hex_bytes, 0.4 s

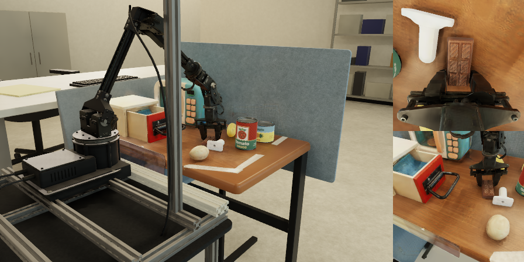R 44 306 959, 2 100 1, -96 2 27, 31. Camera 321, 0 29 96, 100 0 0

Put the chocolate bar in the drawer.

8108BE6707A381888D83C
